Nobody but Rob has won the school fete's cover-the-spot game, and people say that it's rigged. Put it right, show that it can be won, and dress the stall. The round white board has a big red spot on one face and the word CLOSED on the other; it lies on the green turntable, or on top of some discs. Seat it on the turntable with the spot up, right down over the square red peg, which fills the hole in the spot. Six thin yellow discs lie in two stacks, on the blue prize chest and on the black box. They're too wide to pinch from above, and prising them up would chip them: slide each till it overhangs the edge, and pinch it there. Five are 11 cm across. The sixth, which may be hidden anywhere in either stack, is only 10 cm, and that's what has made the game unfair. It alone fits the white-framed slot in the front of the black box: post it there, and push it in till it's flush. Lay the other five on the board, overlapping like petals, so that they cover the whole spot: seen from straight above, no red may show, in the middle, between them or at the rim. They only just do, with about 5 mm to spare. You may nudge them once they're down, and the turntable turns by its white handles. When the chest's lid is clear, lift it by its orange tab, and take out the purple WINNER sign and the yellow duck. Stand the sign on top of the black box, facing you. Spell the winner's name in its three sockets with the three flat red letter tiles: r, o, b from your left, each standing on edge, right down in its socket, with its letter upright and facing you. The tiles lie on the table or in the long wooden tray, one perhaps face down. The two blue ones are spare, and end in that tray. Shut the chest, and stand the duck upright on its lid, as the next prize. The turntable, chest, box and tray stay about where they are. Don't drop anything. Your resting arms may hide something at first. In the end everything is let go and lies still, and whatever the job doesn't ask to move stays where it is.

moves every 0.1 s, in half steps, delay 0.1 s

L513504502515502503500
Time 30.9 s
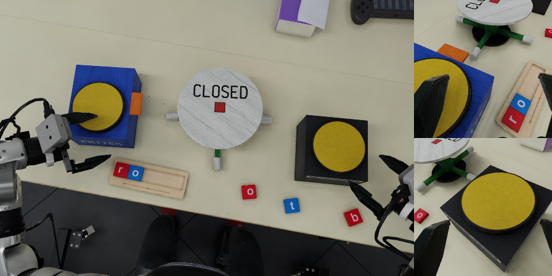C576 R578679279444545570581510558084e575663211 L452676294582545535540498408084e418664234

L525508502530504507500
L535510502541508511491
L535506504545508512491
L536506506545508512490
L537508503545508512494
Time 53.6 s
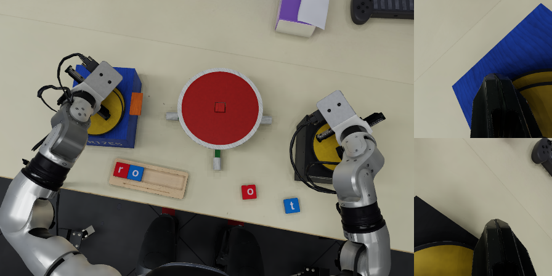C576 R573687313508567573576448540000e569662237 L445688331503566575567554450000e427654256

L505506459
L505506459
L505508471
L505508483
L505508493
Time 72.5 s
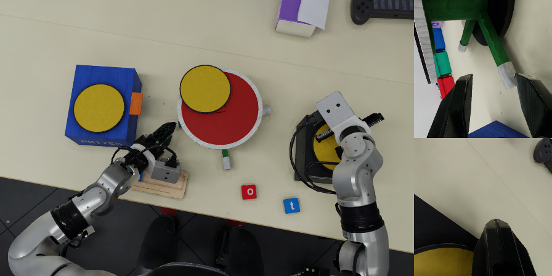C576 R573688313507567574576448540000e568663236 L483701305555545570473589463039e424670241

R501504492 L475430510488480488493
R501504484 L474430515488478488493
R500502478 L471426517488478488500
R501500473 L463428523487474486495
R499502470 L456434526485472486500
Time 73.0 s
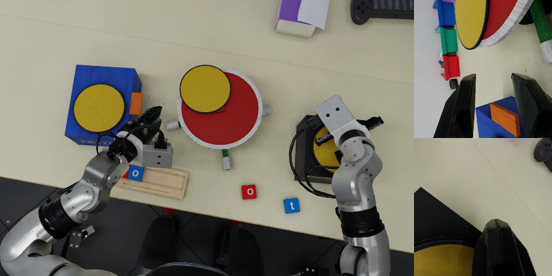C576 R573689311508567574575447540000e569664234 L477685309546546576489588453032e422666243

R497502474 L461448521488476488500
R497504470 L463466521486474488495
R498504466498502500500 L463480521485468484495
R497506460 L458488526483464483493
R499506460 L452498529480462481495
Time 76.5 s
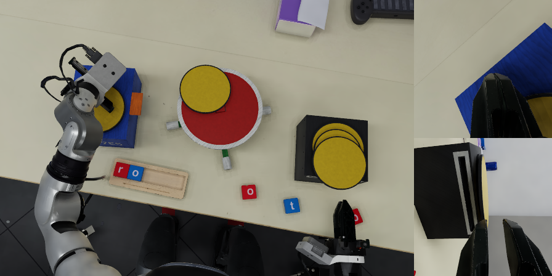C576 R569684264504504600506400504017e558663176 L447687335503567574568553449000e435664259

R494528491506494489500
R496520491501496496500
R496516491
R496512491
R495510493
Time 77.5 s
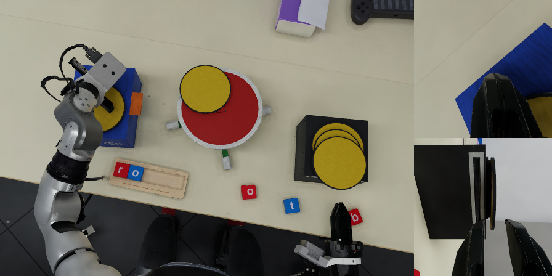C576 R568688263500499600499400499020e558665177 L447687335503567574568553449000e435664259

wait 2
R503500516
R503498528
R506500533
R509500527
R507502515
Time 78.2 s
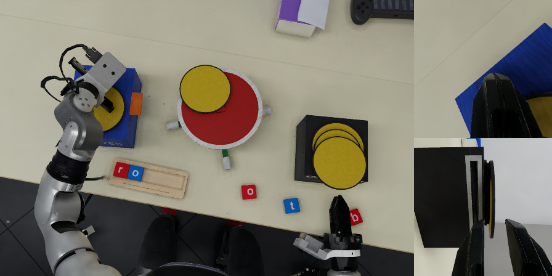C576 R568688267500499600499400499020e559667180 L447687335503567574568553449000e435664259

R506500513500502502495
R505500515500500502495
R505498519
R505500519
R505498519
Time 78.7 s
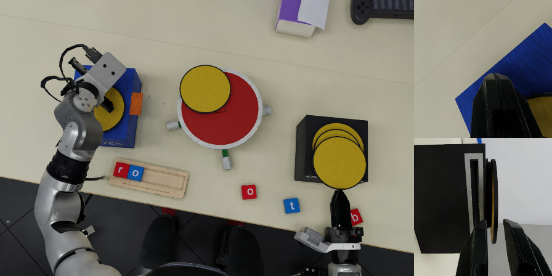C576 R569688270499499600500400499016e560669182 L447687335503567574568553449000e435664259

R504500513
R503500508
R503500506
R503498504500502500485
R503498504502502500485
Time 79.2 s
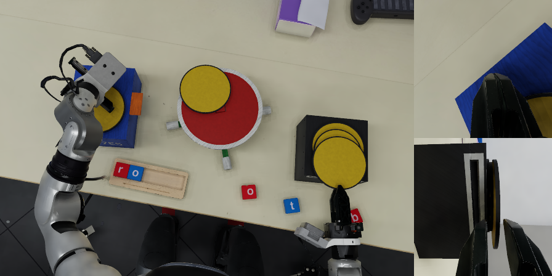C576 R569688271500500600500400500016e561670183 L447687335503567574568553449000e435664259

R503496504
R503498504
hold
hold
hold
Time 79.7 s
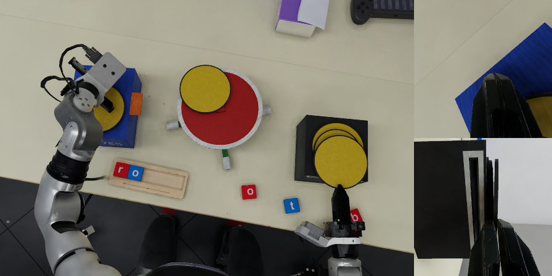C576 R569688272500499600500400499004e561670183 L447687335503567574568553449000e435664259

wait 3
R481482497500496500498
R464466494500492500498
R445462502502488500498
R439468513502488500498
R434476520502488500498
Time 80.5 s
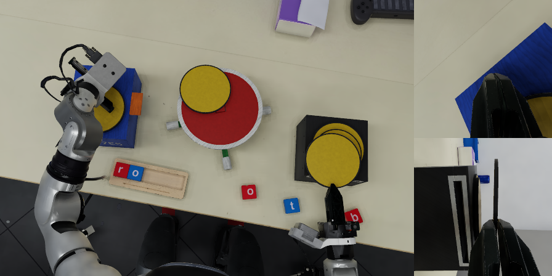C576 R563683272496499600501400499004e560669182 L447687335503567574568553449000e435664259

R428480519502486500498
R424482520502486498498
R418484521502484498498
R415484523502484498498
R434490516500488498498
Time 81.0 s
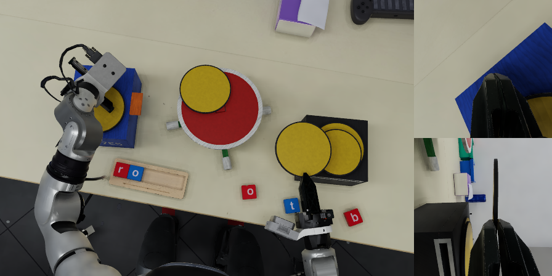C576 R548679277486497599501400497004e558674185 L447687335503567574568553449000e435664259

R431498514500486498498
R424506518500484498498
R414506521502484500498
R433508514502488498498
R433512514500488498498
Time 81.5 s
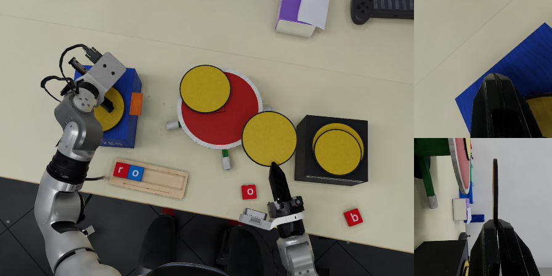C576 R533678282477496597502400496004e555681192 L447687335503567574568553449000e435664259

R429514515500486498498
R426512517502484500498
R435514514502486498498
R450510507500490498498
R461512507500492498498
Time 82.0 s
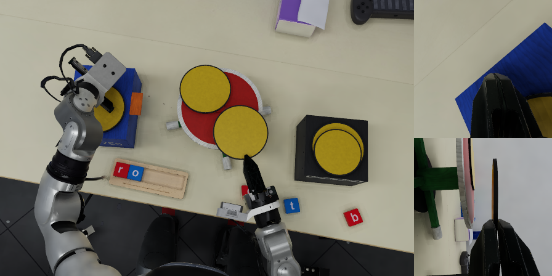C576 R520681286469495595502400495003e551686199 L447687335503567574568553449000e435664259

R467510510502494498498
R472510513
R475508509502496500498
R477506506
R477504506502494500498
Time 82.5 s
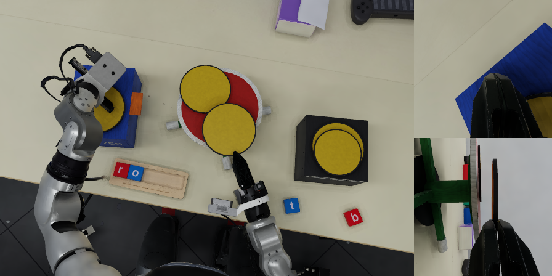C576 R515684288466496594501400496003e548688202 L447687335503567574568553449000e435664259

R477502508502494500498
R477502508502494500498
R480502504
R484498499
R487494498
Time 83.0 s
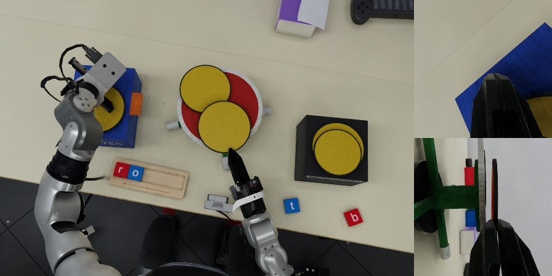C576 R514686290465496594501400497003e547689204 L447687335503567574568553449000e435664259

R487492498
R487492498
R487492498
R491494497
R494496499
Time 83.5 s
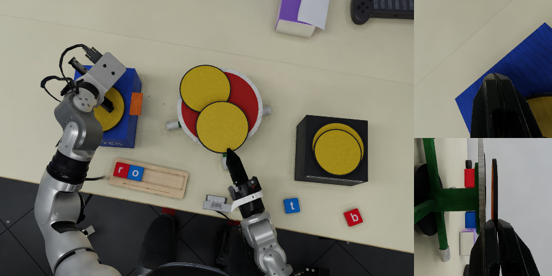C576 R512686290464496593501400496003e547689204 L447687335503567574568553449000e435664259

R496496499
hold
hold
hold
hold
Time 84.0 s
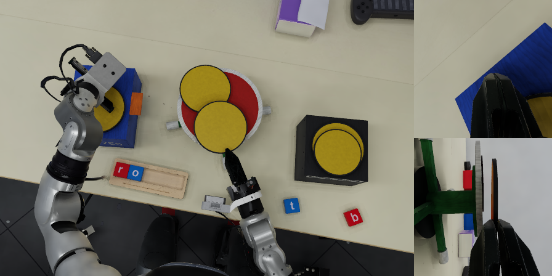C576 R512685290464495593501400495003e547689204 L447687335503567574568553449000e435664259

R499506496
R499508494
R499514494
R501518496
R502514498
R502510498
R500506498500502500518
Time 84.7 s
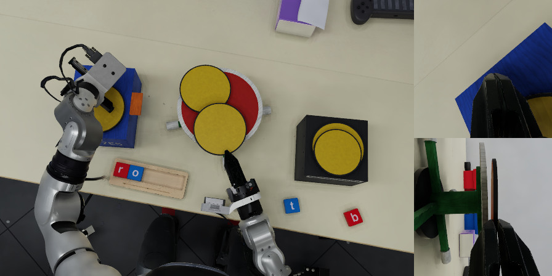C576 R512686289464495593501400495003e547689204 L447687335503567574568553449000e435664259

R500506498500502500518
R502506500498500500513
R504508499
R502506500
R504504499
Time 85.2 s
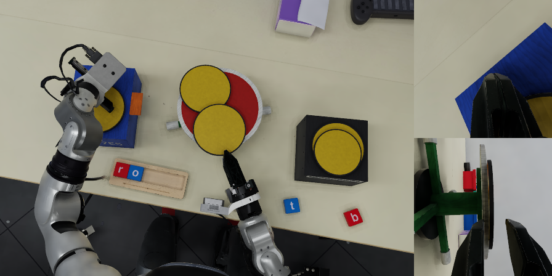C576 R511687289464494593501400494020e546689204 L447687335503567574568553449000e435664259

hold
hold
hold
hold
hold
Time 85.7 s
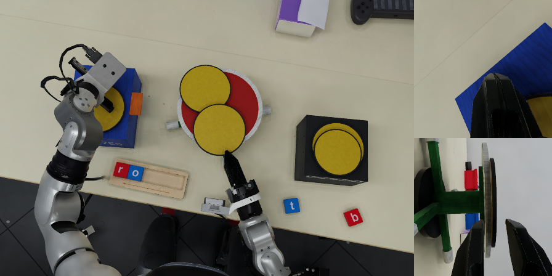C576 R512687289464495593501400495020e547689203 L447687335503567574568553449000e435664259

R514498475 L500510500
R529498448 L500520500
R526496453500502500500 L498520500
R538478487498502500496 L500512502
R555468514494504501500 L500504502
R569466524490504500500 L502504500
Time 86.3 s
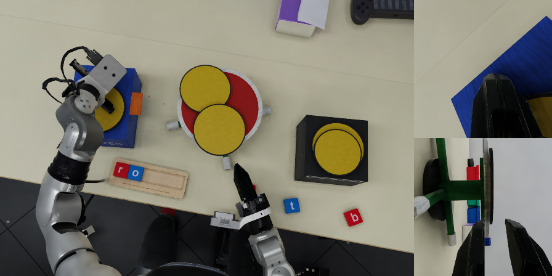C576 R518687283465498594500400497018e551685196 L446689335503567574567554449000e435666259

R550472519494504501500 L504502499
R553474521492504501500 L503502493
R561472526492504499500 L501502486
R576466529489506498500 L501500482
R557474522492504499500 L499500486
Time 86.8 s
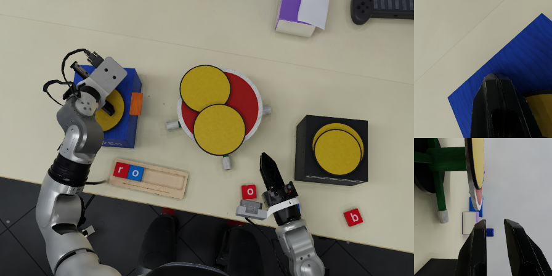C576 R531681287467505594499400505017e560681199 L447690334503567575567554449000e435666258

R561480524488508500493 L498500480
R570484528481510497493 L497500472
R563488523483510497500 L500502476
R555492521477514498500 L499502474
R552498519469518495500 L498504468
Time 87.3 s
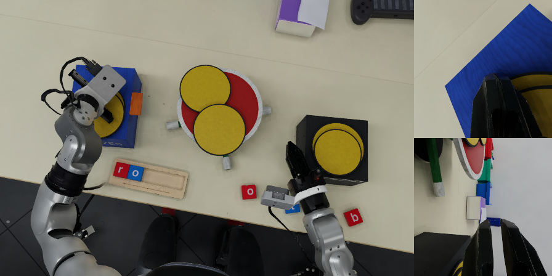C576 R543679292471517594499401517010e567675203 L446689329503566575567554450000e432668255

R556498520464520494500 L497504462
R558500518462522495500 L497506460
R560504518460522495500 L499506472
R560504518460522493500 L499506484
R562508517460522493500 L499506492
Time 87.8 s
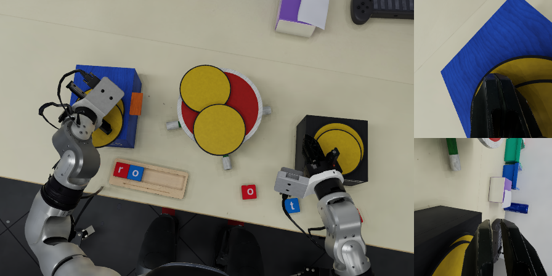C576 R552679295483543588498410544010e571671211 L446689324503565576567555450000e430669251

R562512515459524495500 L499506494
R564512515459524495500 L500486500503504506500
R564510515459524495500 L499466504510508512500
R562510515458524493500 L497460482522516510500
R557510514458524493500 L498462458531524503500
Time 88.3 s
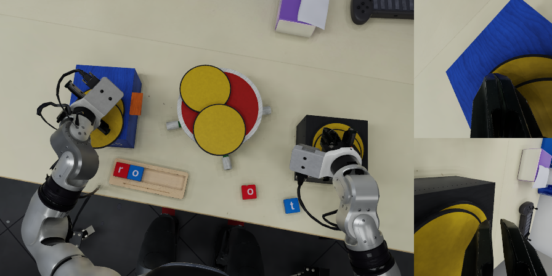C576 R562682299496569572502428569010e573664222 L446687323503564577564558450000e428668249

R555520523466520494490 L496460442536528496500
R554530531475518496490 L500442443541532493500
R539524524485512497500 L500436445543532492500
R528504511495508497500 L500442443543532492500
R517490505501504496500 L502460445541522505500
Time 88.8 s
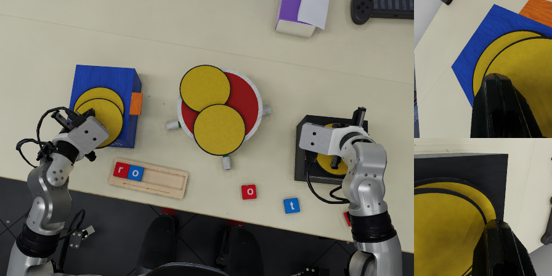C576 R570688303504583555508445583000e572660232 L444682309521546586556566451000e423673228

R513486506504504497500 L504480442539514515500
R513484506504504497500 L508498444537506528500
R513484506504504497500 L508510444534502532500
R511486506506504499500 L512520443533500535500
R509488504 L515524447530500531500
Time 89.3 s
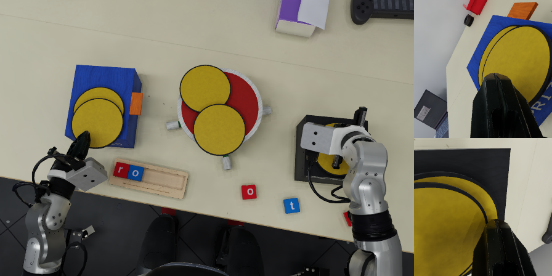C576 R571688303505584555508445583000e571660233 L443682297522525594543584468000e426675208

R505490503 L516516463522502522500
R502496502 L512516467518502519500
R502498500 L507522468515500518500
L504526465513498516500
L505520473510500512500
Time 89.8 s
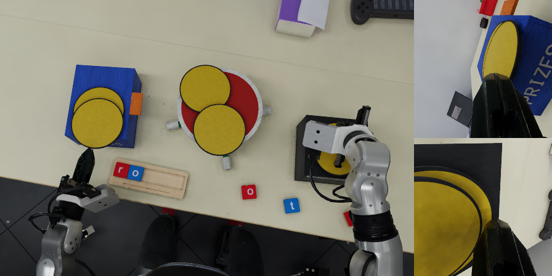C576 R572686303506582556509443582000e572660233 L444685289517511598527595485000e431674198

L504518477511500516514
L501518482512500522510
L499520482510500523507
L497520482510500523509
L495522483512500522509
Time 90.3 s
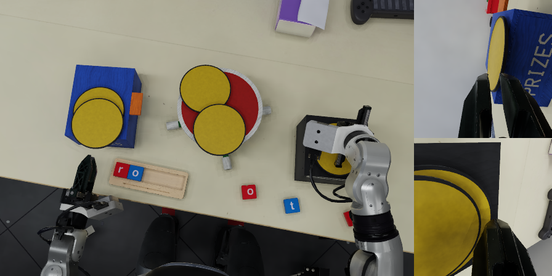C576 R572686304506582557509443582000e572660233 L443687287516502599512599496013e433674195

L495522485512500522506
L498518488504500513500
L500512490
L503508491
L503508491
